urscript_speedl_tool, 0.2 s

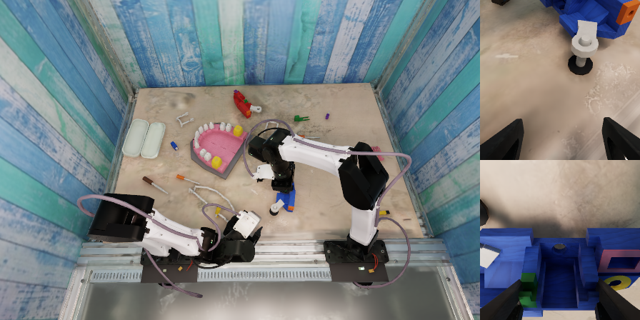R 146 856 393, 26 96 -4, 18 -1 98, 50. L 24 880 262, 54 55 64, 77 -1 -64, 60. Camera 924, -2 86 50, 100 2 0

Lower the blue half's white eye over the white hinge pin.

speedl(in_tool([0.007, 0.001, 0.031, 0.00, 0.00, 0.00]), a=5) # right
rq_move(230) # right
speedl(in_tool([0.000, 0.000, 0.000, 0.00, 0.00, 0.00]), a=5) # left
rq_move(87) # left
